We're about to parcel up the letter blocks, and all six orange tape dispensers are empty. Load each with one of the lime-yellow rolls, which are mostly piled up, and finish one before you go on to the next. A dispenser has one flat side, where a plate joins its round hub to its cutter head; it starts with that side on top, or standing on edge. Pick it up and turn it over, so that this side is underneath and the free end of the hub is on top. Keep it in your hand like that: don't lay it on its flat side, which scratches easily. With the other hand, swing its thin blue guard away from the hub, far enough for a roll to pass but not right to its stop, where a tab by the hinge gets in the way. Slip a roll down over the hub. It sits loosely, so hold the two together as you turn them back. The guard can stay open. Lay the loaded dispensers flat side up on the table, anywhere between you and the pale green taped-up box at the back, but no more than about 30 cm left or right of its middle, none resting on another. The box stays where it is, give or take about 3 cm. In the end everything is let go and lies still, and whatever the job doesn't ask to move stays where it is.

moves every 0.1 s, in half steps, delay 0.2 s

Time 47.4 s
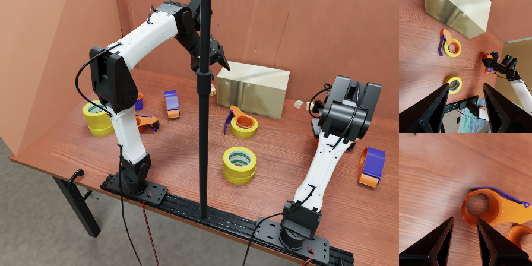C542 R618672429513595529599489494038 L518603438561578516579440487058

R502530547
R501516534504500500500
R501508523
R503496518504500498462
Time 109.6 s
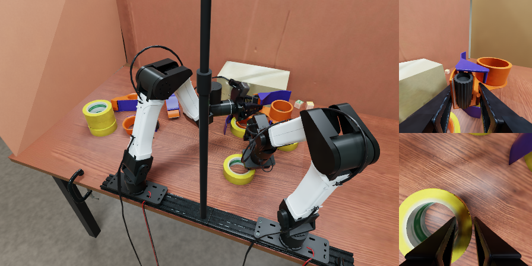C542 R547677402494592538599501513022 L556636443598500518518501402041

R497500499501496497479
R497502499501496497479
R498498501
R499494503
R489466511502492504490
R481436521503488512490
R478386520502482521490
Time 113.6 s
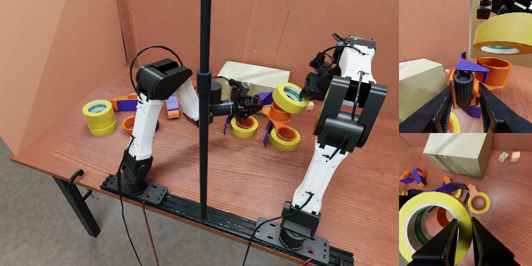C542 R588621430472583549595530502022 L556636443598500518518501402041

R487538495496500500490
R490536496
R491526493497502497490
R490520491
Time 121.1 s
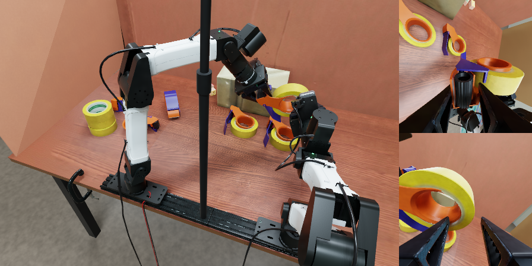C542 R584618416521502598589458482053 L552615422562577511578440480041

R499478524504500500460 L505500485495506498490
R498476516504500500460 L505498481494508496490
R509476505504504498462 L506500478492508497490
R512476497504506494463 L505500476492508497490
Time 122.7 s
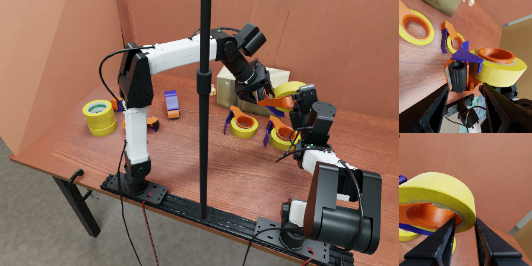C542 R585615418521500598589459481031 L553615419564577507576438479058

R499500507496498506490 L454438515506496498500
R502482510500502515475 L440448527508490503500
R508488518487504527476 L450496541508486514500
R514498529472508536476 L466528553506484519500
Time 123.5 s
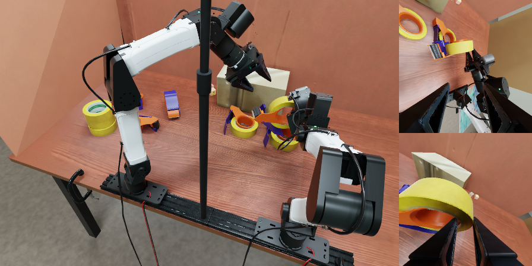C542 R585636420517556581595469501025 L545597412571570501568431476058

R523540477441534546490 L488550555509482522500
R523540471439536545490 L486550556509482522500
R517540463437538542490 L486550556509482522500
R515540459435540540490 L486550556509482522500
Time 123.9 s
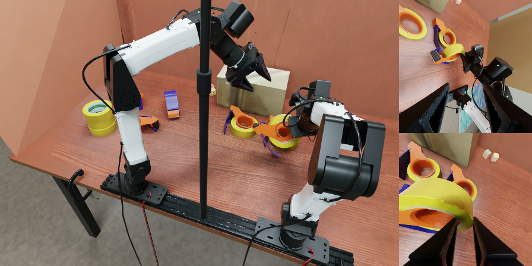C542 R586648412510588547599488501025 L545597412571570501568431476058

R507544449431540538490 L486550556509482522500
R505548446430540536490 L487550557509482522500
R500548454444534528490 L489546552509484520500
R501548465459530521490 L493538546507486517500
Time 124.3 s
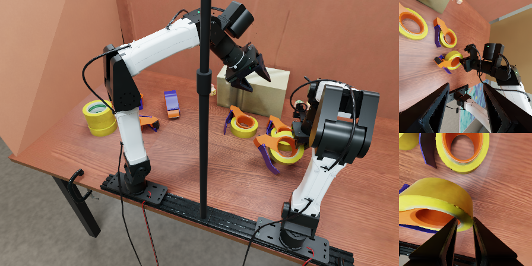C542 R587658401495600499599505490025 L545599413569572502570433477058

R499530483479524513490 L493526535506488510500
R500516496492520508490 L496510521507492506500
R501500502500518504490 L496504512503496503500
R499496503502518504490 L498502505
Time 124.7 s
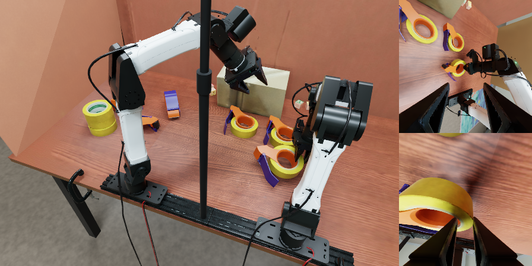C542 R587666396488597481598509483025 L544603418564576508576438479058

R499496503502518504490
R499496503502518504490
R499496503502518504490
R499496503502518504490
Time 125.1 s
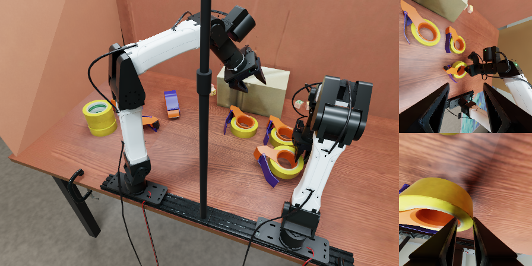C542 R587666396488597481598509482025 L543603419564577509576439479058

R499498503502514504490
R497498503502510504490
R497498503501506502490
R497498503
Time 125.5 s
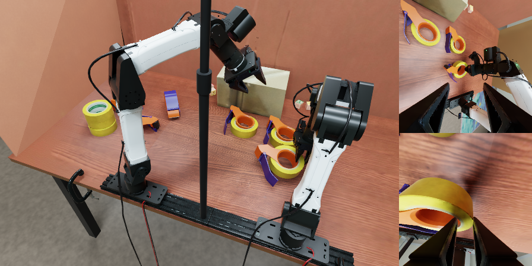C542 R587666396486597482597509476025 L544604419564577509576439479058

hold
hold
hold
hold
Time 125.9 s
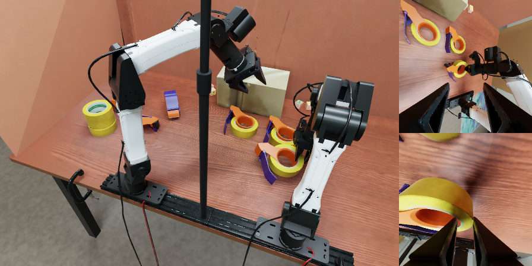C542 R587665396486597483596510474025 L544604419564577509576439479058

R498500501499504503490
R497498503495512504490
R497500503488524507490
R499502503480532509490
R498508496474536511490
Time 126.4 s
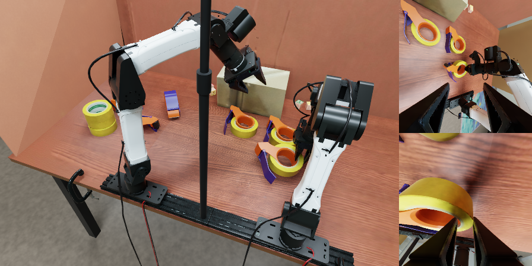C542 R587665397483597480595511470025 L543604419564577509576439479058

R498514490472536510490
R498524484473528509490
R495532478478520509490
R496532484487512505490
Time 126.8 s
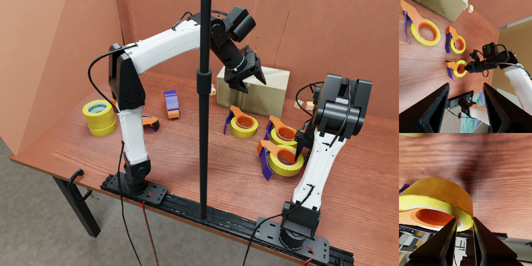C542 R586668395472591469587510452025 L543604419564577509576439479058

R497528488493506503490
R498520494498502501518
R500514496498502501518
R501508493497498499515 L489512505507508506500
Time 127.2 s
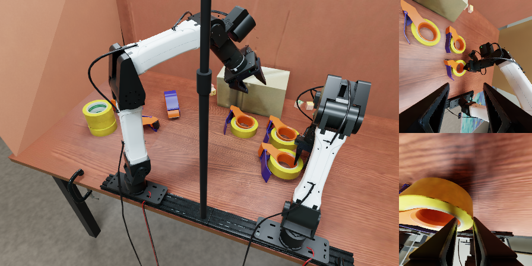C542 R587671396471590468585509448027 L543604419564577509576439479058

R507508491497496497500 L476524510511514511500
R517490499498494494500 L438550528518522523500
R524474511500494494500 L407574541522528532500
R530458514498496494500 L370590548525534539480
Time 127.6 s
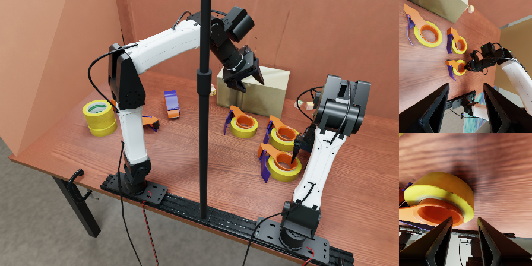C542 R586670396469590469585511448041 L540606421561579509578443474058

R532454508496496495500 L355580548526540537480
R523470497492496497500 L345572543526546537490
R516488491493494499500 L343570540525550535500
R510504487493494499500 L343576533524554536500
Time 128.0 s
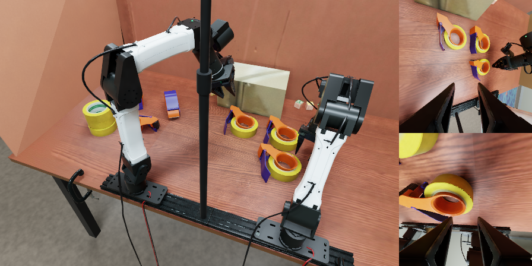C542 R589659400469590470584511447041 L514622433541591509584466458038

R508512488493496499500 L341578530523558534500
R507512491493496499500 L340576526522562532500
R507512491493496499500 L338574522519566531500
R507512491495496498500 L340572522519568529500
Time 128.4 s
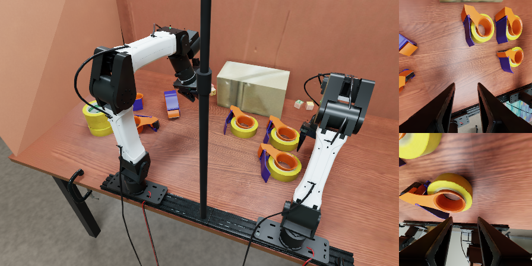C542 R590659400469590469584511447041 L491633439529595509579481442038

R506510489495496498500 L342572521521570528500
R506510489495496498500 L342570516520570526500
R506510489495496498500 L342570512519570525500
R506510489495496498500 L342570506516564524500
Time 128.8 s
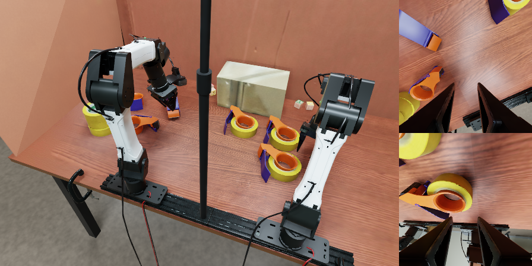C542 R590659400468590469584511447041 L464645446519598510564496424038

R505508491 L344574500512558523500
R503506492 L369582492504544520500
R501504493 L392588487500530515500
R500504494 L439574484498520510500
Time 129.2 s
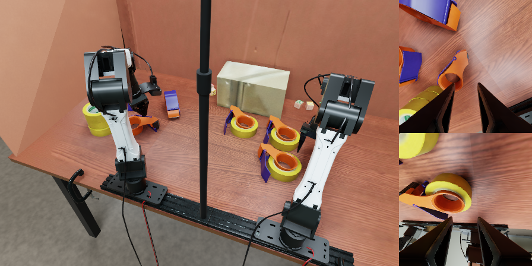C542 R590660399469589468585510448041 L436654450511598518547511413038

R498502496 L470560486496514506500
L496540486496510502500
L502528484496506502500
L503520481494502500500
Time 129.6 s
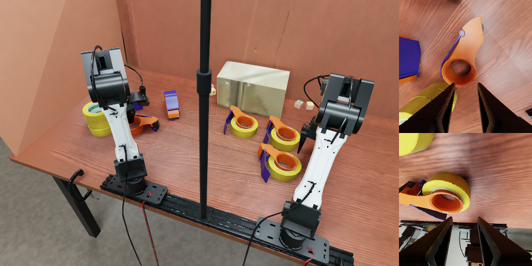C542 R590660399469589467585510448041 L427662451508598519540514410038

L503518481
L504518483
L504518483
L503514486
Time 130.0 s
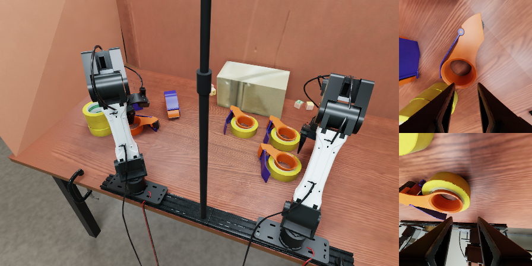C542 R590660398469589467585510448041 L427663450508598518540513409038

L502508490
L501504497
hold
hold
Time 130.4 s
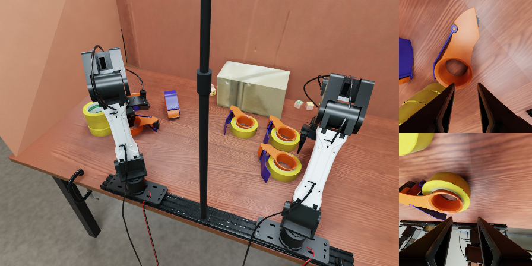C542 R590660399469589467585510448041 L428665449508598516540512409038

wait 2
L506508498499498503500
L509516496495494504500
L516532496493492505500
L520544502495492504500
L519552505495494504500
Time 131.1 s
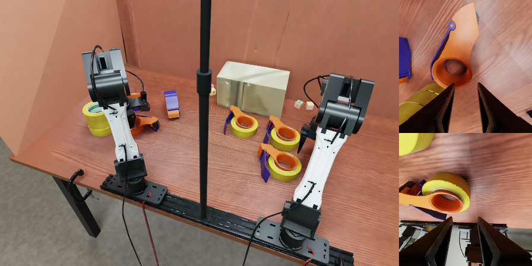C542 R590660399469589467585510448041 L428667449506599516540512409038

L515552505
L510538504498496501500
L508524503
L503510501500498500462
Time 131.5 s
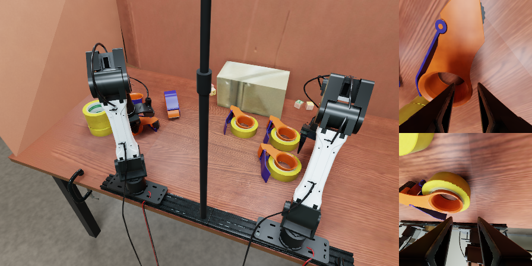C542 R590660399469589467585510448041 L430676450504599515541512410038

L499504503500498500462
R496500502500506500500 L497502499500498500488
R492500501500510500500 L497500499500496500492
R476496510505522496500 L499500498500498500492
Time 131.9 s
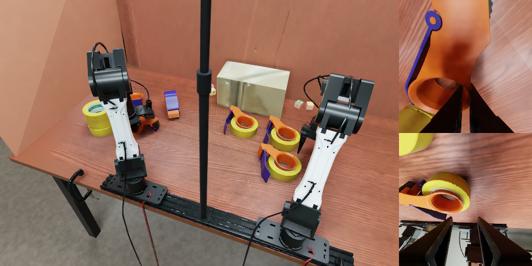C542 R590661398469589467585509448041 L430677450503599515541512410009

R461488521510532492500 L500500500500498500492
R437470537523542488500 L501478513506498498492
R420450553538544486500 L500456526509498496492
R409436558547546493529 L511434526508498494492
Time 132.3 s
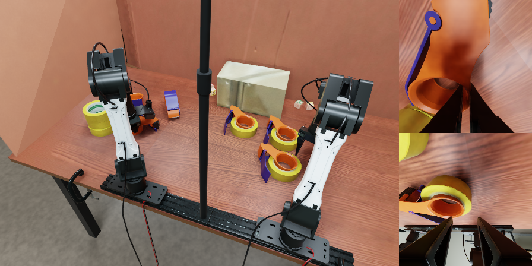C542 R585662402472593477578508438041 L430677450504599515541512410009

R406434555548546500529 L519412531508498492492
R405432547548544510513 L551414522514492488492
R403430543547540515500 L579422512519490483492
R402424535547536524500 L620432508533492480492
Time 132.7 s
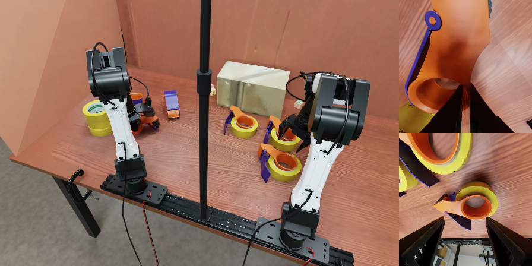C542 R574655411475597506569522431070 L432672449506599511542507410009

R402420530547532528500 L648444501542494476492
R403416521543526534500 L655452498550492470492
R405414516542522539500 L647454499551490466492
R406410509541518541500 L644444492550490453492
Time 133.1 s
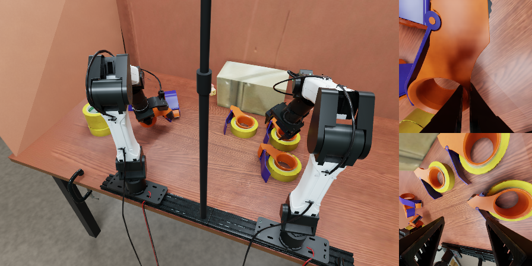C542 R560644418471588538556548433070 L453664450513594532541524412009

R409408501538514545500 L647432488548494445492
R411404494535508548500 L647416478544496434492
R415404488533504549500 L645406469539500427492
R416404481530500550500 L634402452530506422492
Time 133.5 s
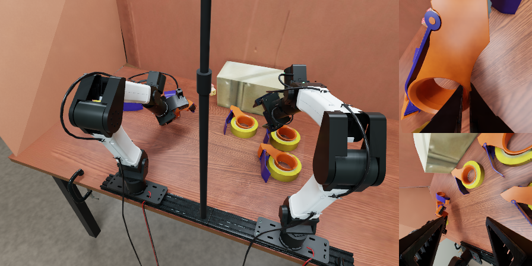C542 R547630422460567563542574447070 L478655450534573560547542422009

R420400475529496553500 L628398442522510419492
R427400470528494551500 L614394431514516418492
R432400468525492548500 L604392422509522418492
R438416476521490539500 L579404426504522433492
